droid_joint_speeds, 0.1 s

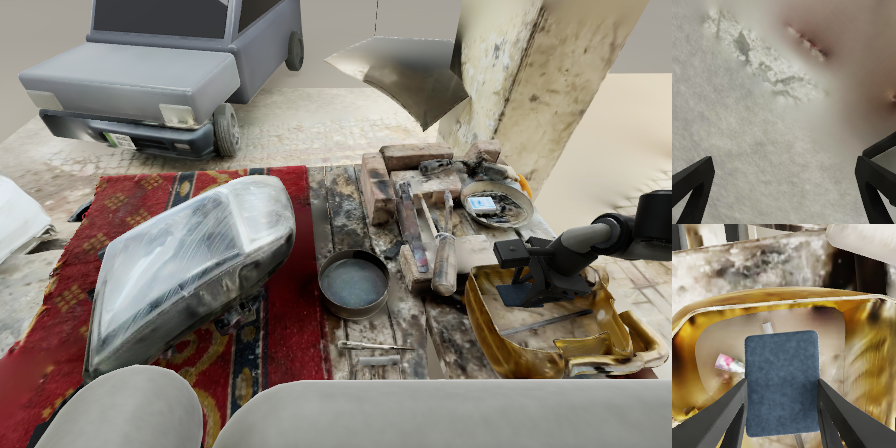R joints -59 74 -83 -104 10 10 -46, 386 -274 143, -1 26 -97, 100 -1 -1, 43. L joints 46 20 50 -99 8 63 -8, -1 541 -101, -21 33 -92, 59 -70 -39, 89. Torso joints 704. Base. Camera 63 58 661, 69 1 -72, 0 -100 -1

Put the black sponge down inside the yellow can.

[0.41, -0.12, 0.26, 0.77, -0.07, -0.55, 0.00, 0.58, 0.00, 0.00, 0.00, 0.00, 0.00, 0.00, 0.00, 0.01, 0.000, 0.000, 0.000, 0.00]
